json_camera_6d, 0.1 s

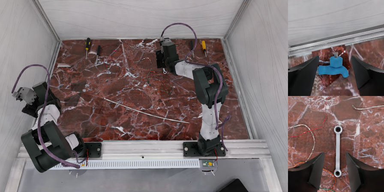R 111 -209 1069, -19 -43 89, 97 -22 10, 47. L -534 63 901, -83 7 55, 23 -86 45, 72. Camera 904, 0 -47 -88
{"right": {"position": [0.111, -0.209, 1.069], "rotation": [-0.150, -0.879, -0.453, 0.971, -0.217, 0.099], "gripper": 0.047}, "left": {"position": [-0.534, 0.063, 0.901], "rotation": [-0.506, -0.499, -0.704, 0.227, -0.864, 0.449], "gripper": 0.072}}

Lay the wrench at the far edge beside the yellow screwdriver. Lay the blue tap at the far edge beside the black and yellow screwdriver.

{"right": {"position": [0.116, -0.214, 1.068], "rotation": [-0.129, -0.871, -0.474, 0.976, -0.197, 0.096], "gripper": 0.047}, "left": {"position": [-0.534, 0.063, 0.901], "rotation": [-0.506, -0.498, -0.704, 0.227, -0.864, 0.449], "gripper": 0.072}}
